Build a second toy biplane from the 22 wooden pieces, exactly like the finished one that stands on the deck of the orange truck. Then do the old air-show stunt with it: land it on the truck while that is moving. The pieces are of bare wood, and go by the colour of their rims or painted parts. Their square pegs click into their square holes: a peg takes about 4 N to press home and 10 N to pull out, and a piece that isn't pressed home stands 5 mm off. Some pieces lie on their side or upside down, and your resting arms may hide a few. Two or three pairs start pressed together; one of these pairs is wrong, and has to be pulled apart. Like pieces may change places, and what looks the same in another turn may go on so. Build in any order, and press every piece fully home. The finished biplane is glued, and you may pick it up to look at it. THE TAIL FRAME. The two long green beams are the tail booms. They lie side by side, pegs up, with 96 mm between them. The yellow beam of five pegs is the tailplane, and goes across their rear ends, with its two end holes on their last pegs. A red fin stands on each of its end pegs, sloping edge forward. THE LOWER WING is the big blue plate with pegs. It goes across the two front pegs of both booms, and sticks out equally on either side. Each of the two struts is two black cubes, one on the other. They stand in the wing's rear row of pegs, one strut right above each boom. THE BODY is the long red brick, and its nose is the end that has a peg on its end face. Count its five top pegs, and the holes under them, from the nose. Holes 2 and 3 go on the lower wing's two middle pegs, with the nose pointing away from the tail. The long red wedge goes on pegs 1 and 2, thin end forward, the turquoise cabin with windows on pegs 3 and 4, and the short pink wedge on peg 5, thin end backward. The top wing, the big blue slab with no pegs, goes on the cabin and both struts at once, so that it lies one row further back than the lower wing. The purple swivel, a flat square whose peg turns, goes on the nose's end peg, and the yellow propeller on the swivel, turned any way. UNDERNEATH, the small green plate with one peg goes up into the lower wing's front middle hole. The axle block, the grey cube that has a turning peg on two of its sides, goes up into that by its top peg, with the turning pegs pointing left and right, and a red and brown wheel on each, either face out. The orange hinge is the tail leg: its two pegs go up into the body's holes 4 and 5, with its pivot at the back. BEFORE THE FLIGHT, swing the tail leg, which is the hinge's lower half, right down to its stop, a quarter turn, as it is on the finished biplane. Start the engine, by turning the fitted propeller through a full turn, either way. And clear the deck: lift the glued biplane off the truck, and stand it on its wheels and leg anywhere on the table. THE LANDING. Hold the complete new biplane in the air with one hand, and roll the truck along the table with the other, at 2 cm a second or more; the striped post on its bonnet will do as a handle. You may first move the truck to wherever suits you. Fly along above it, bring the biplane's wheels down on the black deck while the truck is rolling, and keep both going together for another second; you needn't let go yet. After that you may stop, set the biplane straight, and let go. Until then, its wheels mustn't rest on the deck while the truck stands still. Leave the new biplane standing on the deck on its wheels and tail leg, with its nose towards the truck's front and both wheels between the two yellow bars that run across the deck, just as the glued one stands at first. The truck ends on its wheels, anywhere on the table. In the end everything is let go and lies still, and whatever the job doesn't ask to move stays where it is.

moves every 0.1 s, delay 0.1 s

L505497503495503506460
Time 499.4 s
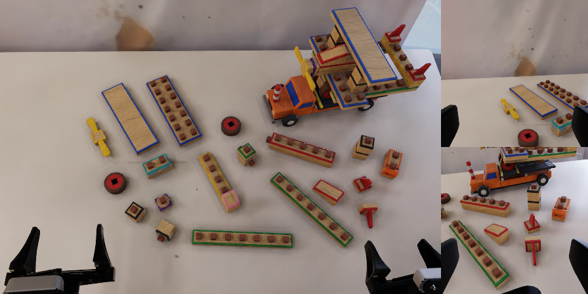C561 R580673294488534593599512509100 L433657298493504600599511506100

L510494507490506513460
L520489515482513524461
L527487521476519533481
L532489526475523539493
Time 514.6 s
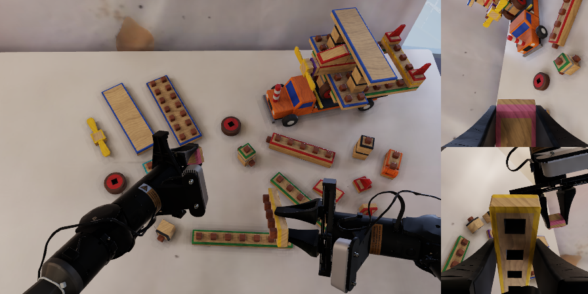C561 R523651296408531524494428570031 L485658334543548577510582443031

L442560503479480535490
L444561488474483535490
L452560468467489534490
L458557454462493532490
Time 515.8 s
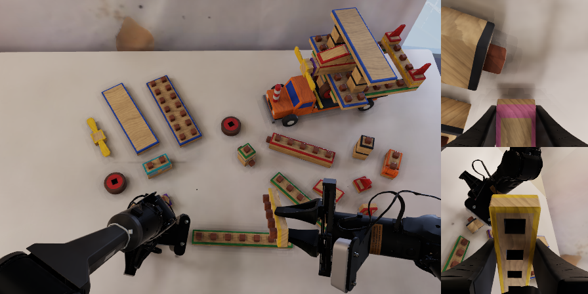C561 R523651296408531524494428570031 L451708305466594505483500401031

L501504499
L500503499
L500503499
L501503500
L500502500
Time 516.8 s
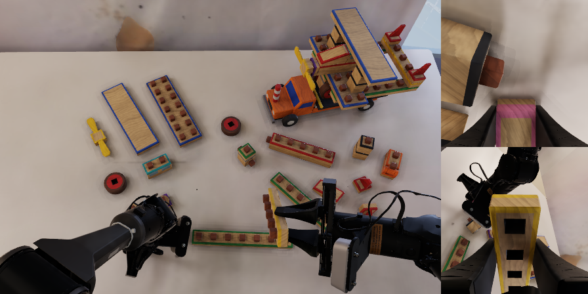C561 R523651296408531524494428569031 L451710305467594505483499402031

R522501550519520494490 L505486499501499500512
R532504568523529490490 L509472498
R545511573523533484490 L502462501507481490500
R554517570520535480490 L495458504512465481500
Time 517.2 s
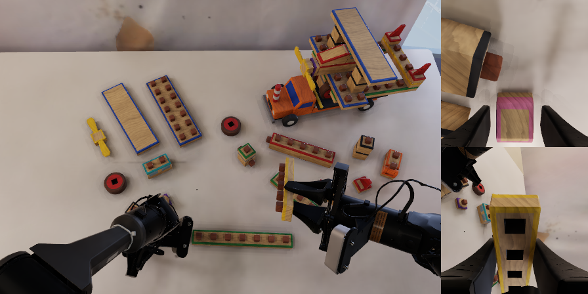C561 R529651311417529549501415552031 L452706305467594506483500402044

R563525559514533475490 L486462507517454475500
R569532550508532472490 L482465508519449474500
R572541536500529469490 L479467508520449473500
R574548524494527467490 L478467510522449473500
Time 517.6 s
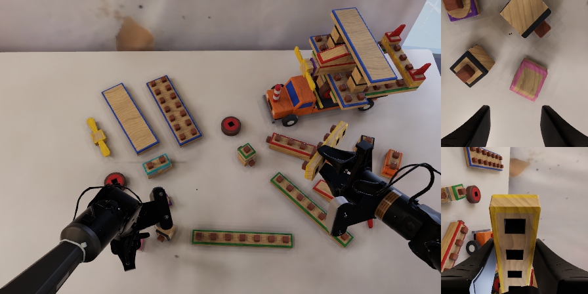C561 R548657331450535579492407536031 L447693306486598513531517407044

R572555508486523466490 L477464511524449473500
R571559495481519466490 L475462511526449474500
R570559482476517467490 L472459509527450474500
R569556473474514467490 L469457508529450474500
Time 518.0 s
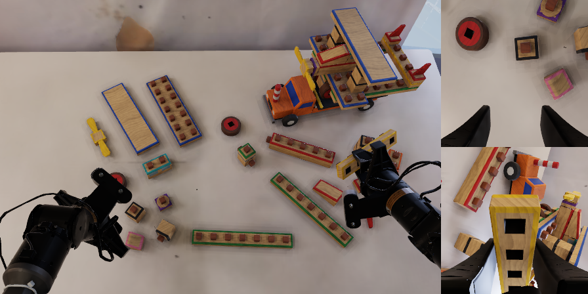C561 R571673335488557581470420552031 L438683308499594535581521445044

R566553461470511468490 L469457505529454477500
R563550452466509470490 L470459503528458479500
R550549439460505476490 L477468502522469484500
R541547429456502481490 L484475501517478488500
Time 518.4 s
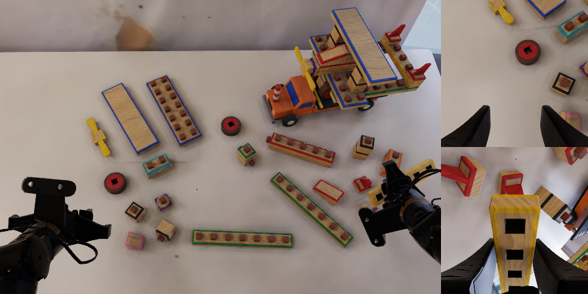C561 R592687324520578560455453576031 L428671309495580559599509495044

R526545431458499487490 L492484502510488493500
R516544435462498492490 L496489502506493496500
R509538455475498496490 L498492502504496498500
R505531472485499498490 L498492502504497498500
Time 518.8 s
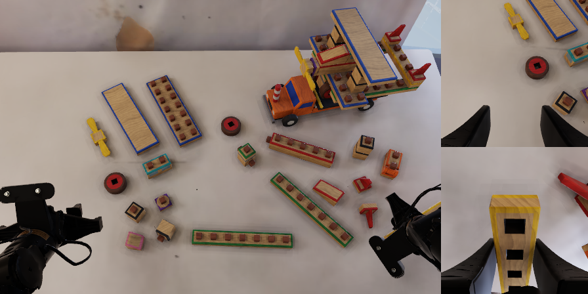C561 R600700305532591525451494587031 L426668309493576565600502509044

R502520485493499499490 L498493502504498499500
R502511492497499499490 L498493502504498499500
R502506495 L499494502503499499500
R502504494 L500496502
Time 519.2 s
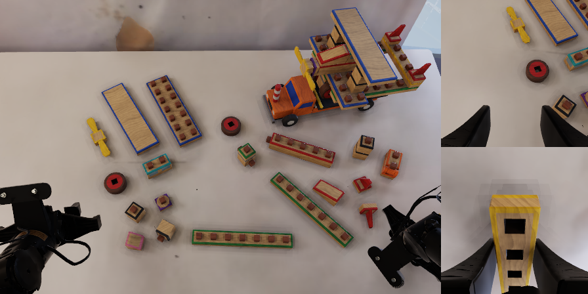C561 R601705301533593518450500586031 L425667309492574567599501511044

R502504493497500499490 L500498501
R502504493497500499490
R501504494
R501502496
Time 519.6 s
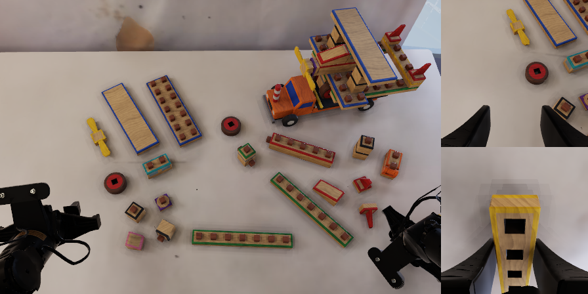C561 R601706300533593518449501586031 L425666309492573567599500511044

R500501498
hold
hold
R500500500500500500516
R500500500500500500516
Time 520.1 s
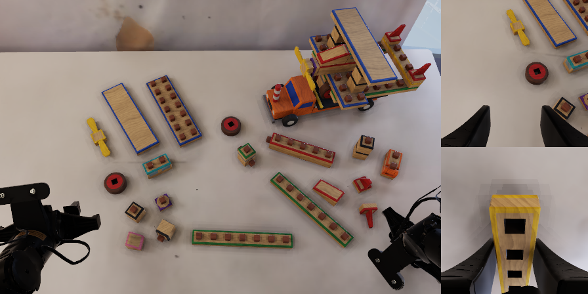C561 R601706300533593517450502586032 L425666309492573567599500511044

R500500500500500500513
hold
hold
hold
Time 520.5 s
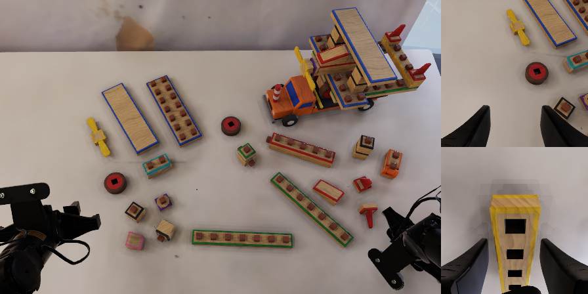C561 R601706300533593517450502586045 L425666309492573567599500511044

hold
R496488498
R492476497500501500500
R477470507504515507500
R464470518508528514500
R453477527510539520500
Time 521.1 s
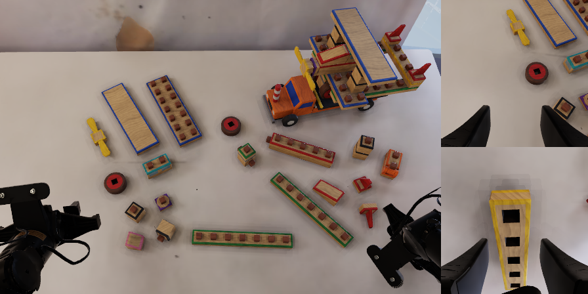C561 R597700300532593516456500590045 L425666309492573567599500511044

R448483531510545523500
R445488530507547524500
R442490529505548525500
R438490527502548525500
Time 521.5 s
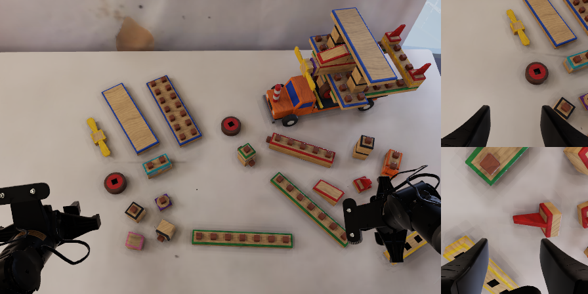C561 R581695311517598514505485599045 L425666309492573567599500511044

R434489526500548526500
R436492523498543524500
R440495519496539522500
R457503513497527515500
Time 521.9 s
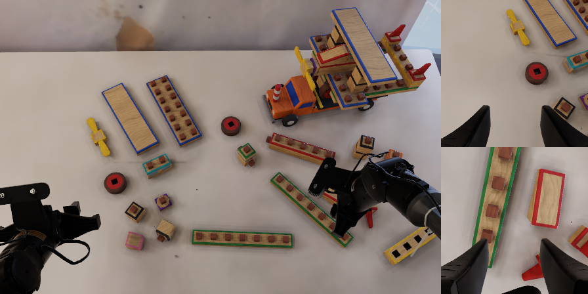C561 R561693319498599510556493583045 L425666309492573567599500511044

R473509509498516509500
R486507505499507505500
R492501506501503503500
R494497506502501503500
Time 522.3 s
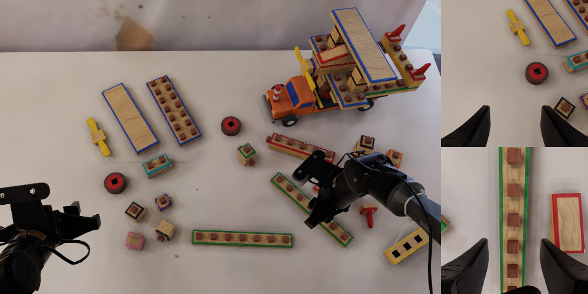C561 R553696320492599506570502571045 L425666309492573567599500511044

R494496505502501502500
R495496505502501502500
R495496506503501502500
R496496505502500502500
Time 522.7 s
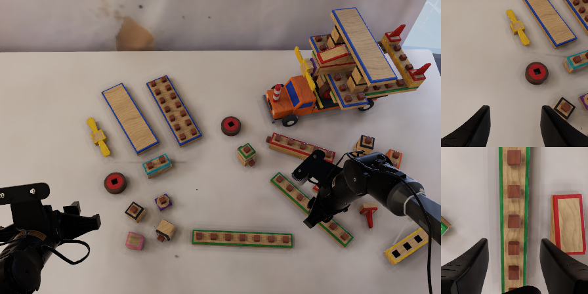C561 R553696321491599506571502571045 L425666309492573567599500511044

R497497504
R498498502
hold
hold
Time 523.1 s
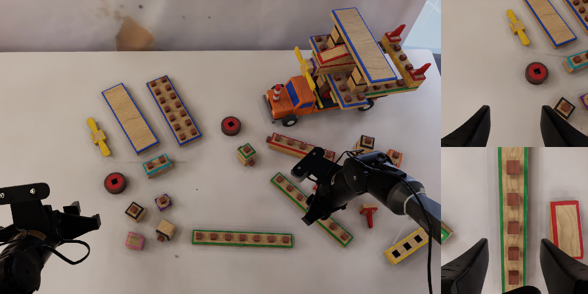C561 R552696322489599507571502570045 L425666309492573567599500511044

hold
R498511501
R496522503501499501500
R495528504
R496531503
R497526502
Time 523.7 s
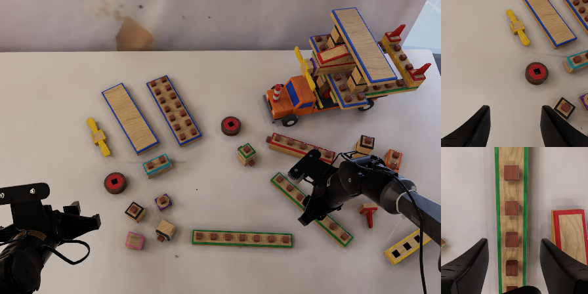C561 R551701324488599509571502570045 L425666309492573567599500511044

R498522501
R499515499
R500511498
R501507497
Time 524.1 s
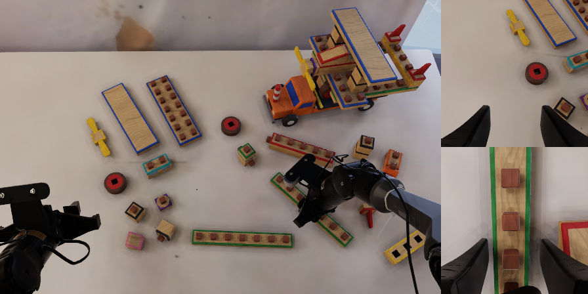C561 R550708325488599509571502570045 L425666309492573567599500511044

R501505497
R501504496
R501503496
R502503496
R502503496
R501503497
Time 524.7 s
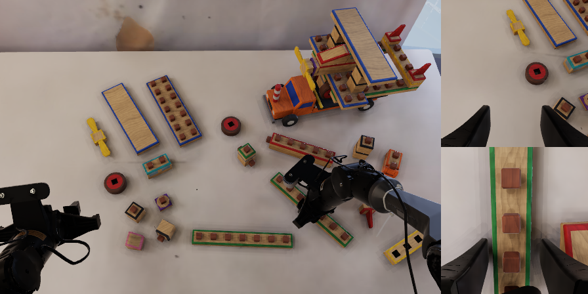C561 R550709324488599509571502570045 L425666309492573567599500511044

R501501499
R500501499
R500500500
hold
R500500500500500500460
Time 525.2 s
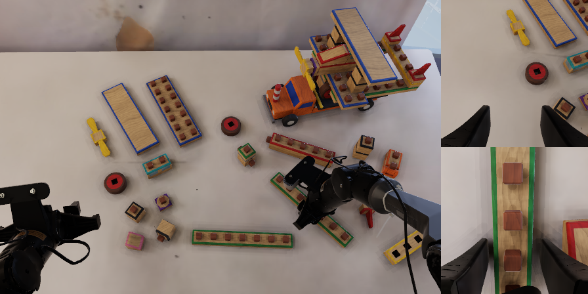C561 R550709324488599508571502570045 L425666309492573567599500511044

R500500500500500500460
R500500500500500500469
R500500500500500500469
R500500500500500500469
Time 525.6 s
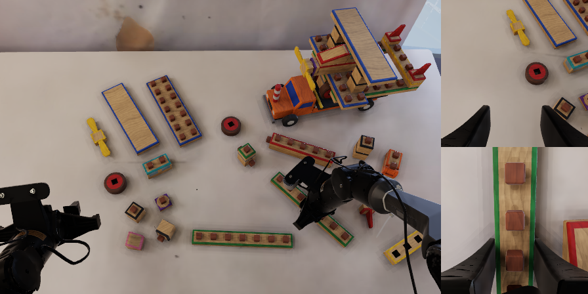C561 R550709324488599508571502571031 L425666309492573567599500511044

R496487501500497500490
R493474502500494499490
R471473506500476499490
R452476509501460498490
R439485507501448498490
R435492502500445498490
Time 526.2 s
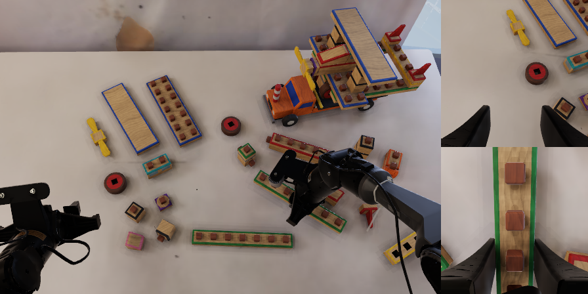C561 R539702326487599505548502588031 L425666309492573567599500511044

R440499496500448499490
R445502492500452500490
R463509493500468501490
R479513495499482500490
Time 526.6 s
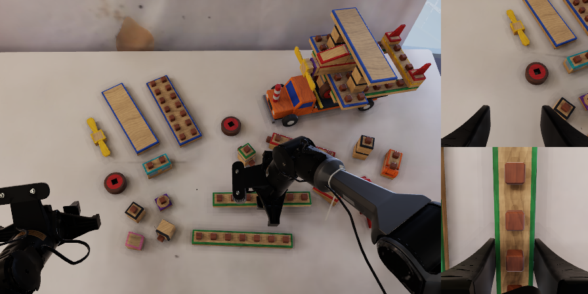C561 R519703325486599498492501600031 L425666309492573567599500511044

R492509498499493500490
R497503501
R498497502
R498496502
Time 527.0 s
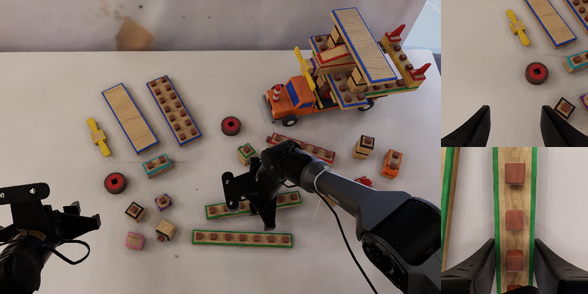C561 R517707324487599495482503598031 L425666309492573567599500511044

R498496502
R498496502
R499496501
R499497501
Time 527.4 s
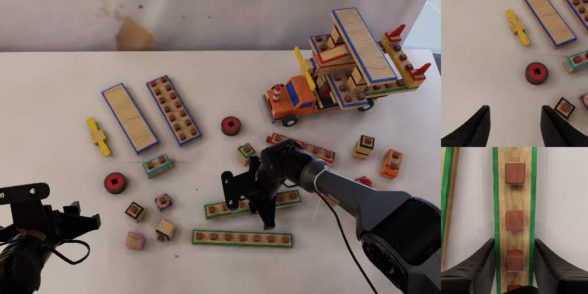C561 R516707324487599495481502598031 L425666309492573567599500511044

R500498501
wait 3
R500503500
R500506500500500499490
R500508500
R501510499500500498490
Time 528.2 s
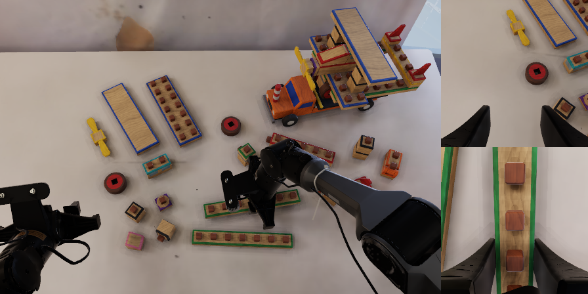C561 R516707324487599495481502598031 L425666309492573567599500511044

R501510499
R501509499
R501507500
R502507499
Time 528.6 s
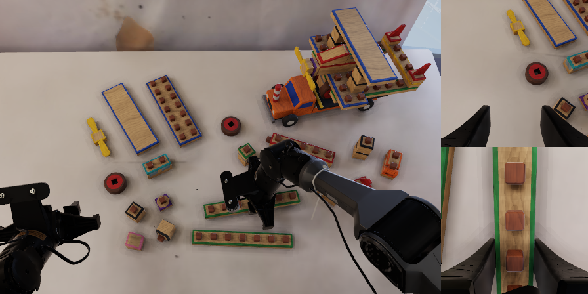C561 R516708325487599495482502598031 L425666309492573567599500511044

R502506499
R502506499
R502506499
R502505499
R501503499
R501502499
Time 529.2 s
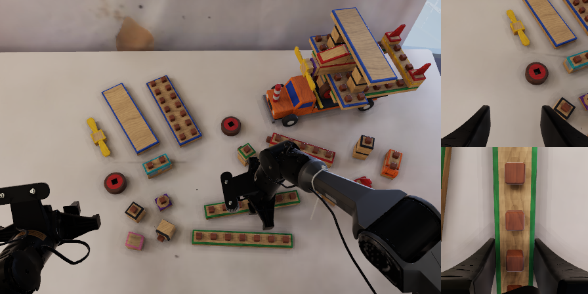C561 R516709325487599496481502598031 L425666309492573567599500511044

R501502499
R501502499
R501502499
R501502499
R501502499
R501502499
R500501499500500499516
R500501499500500499516
R501501499500500499513
hold
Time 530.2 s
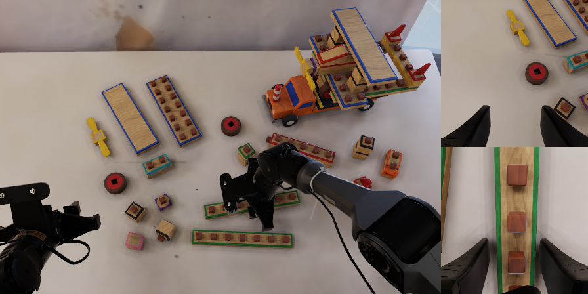C561 R516709324488599496481501598045 L425666309492573567599500511044

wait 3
R502487500
R503474499
R498460481499506501500
R492447465500512502500
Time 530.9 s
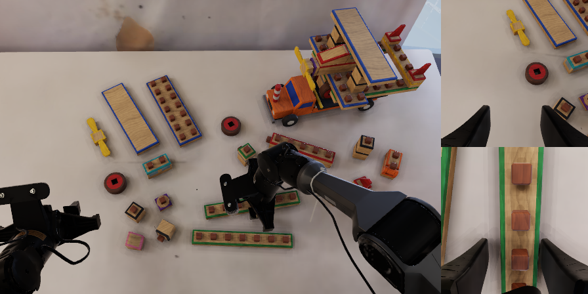C561 R517707323489599496482502598046 L425666309492573567599500511044

R489452452500516504500
R488464445499516504500
R491485460499512503500
R493499478500508502500
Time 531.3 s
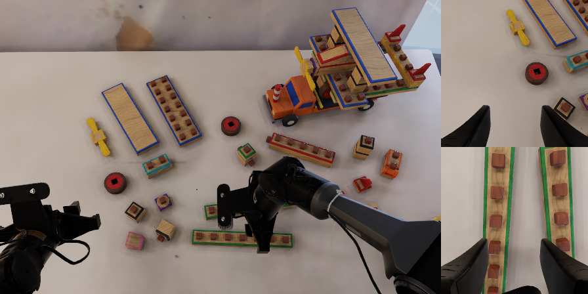C561 R514695308488599496497503600046 L425666309492573567599500511044

R495501494501504502500
R496496501502502503500
R496493503502501503500
R496492503
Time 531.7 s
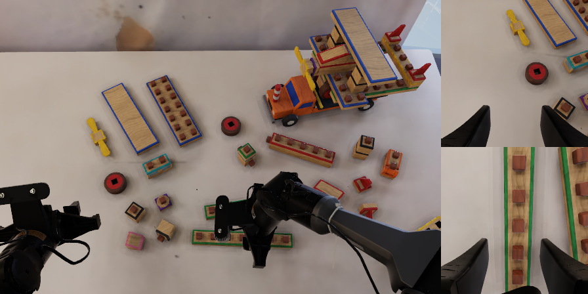C561 R513697304488599497502504600046 L425666309492573567599500511044

R496492503
R496492502
R497493502
R497494502
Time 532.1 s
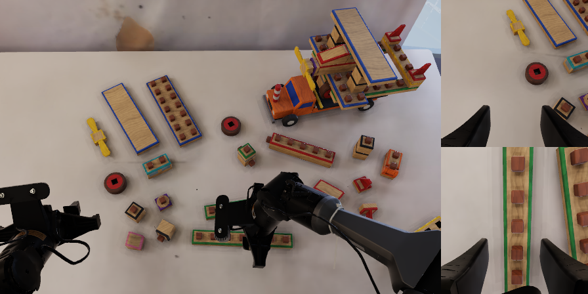C561 R513696304487599497502503600046 L425666309492573567599500511044

R498496502
R498497502
R499498501
hold
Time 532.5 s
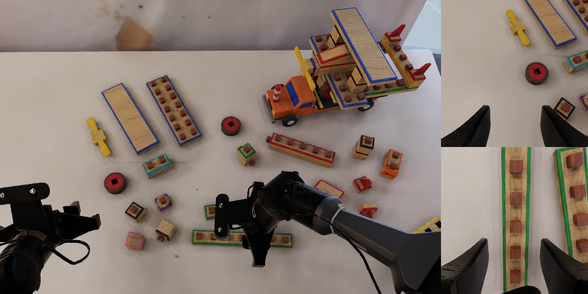C561 R513695304486599498502502600046 L425666309492573567599500511044

hold
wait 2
R497511501
R495523502
R494531501
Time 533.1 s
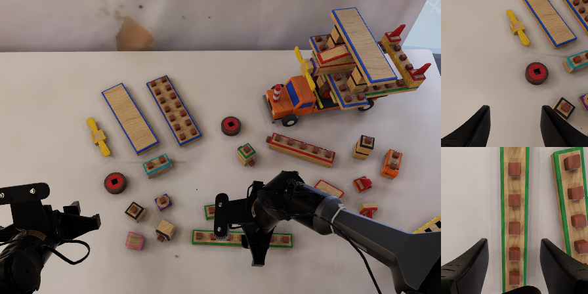C561 R512696305485599499503501600046 L425666309492573567599500511044

R495536499
R496532497
R497527497
R499519496
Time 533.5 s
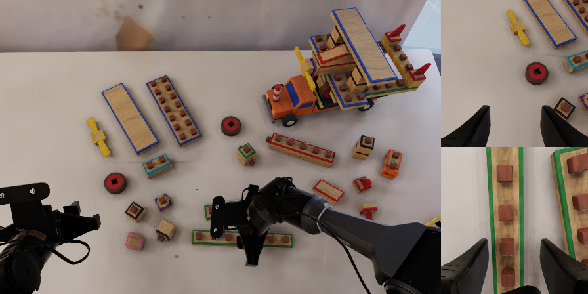C561 R510704306484599500505501600046 L425666309492573567599500511044

R500515496
R501511495
R502509495
R502508495
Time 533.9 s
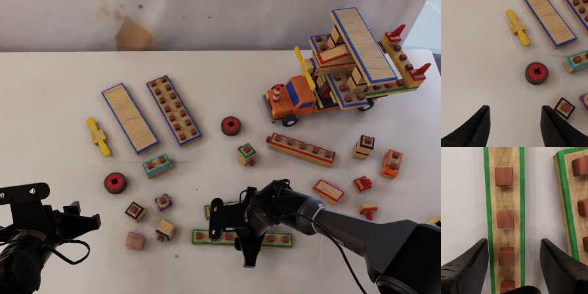C561 R509707306484599500505501600046 L425666309492573568599500511044

R502507495
R503507495
R502507495
R502506496
R501504497
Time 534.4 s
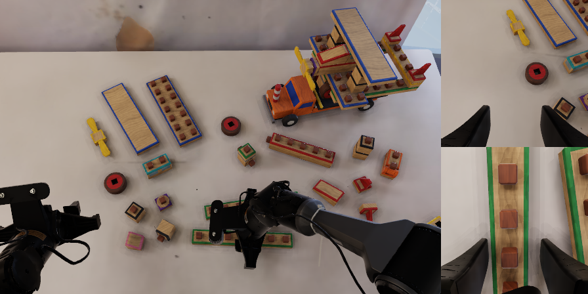C561 R510708306485599499504502600046 L425666309492573568599500511044

R501502499
hold
hold
hold
R500500500500501500460 L501494513498499498534
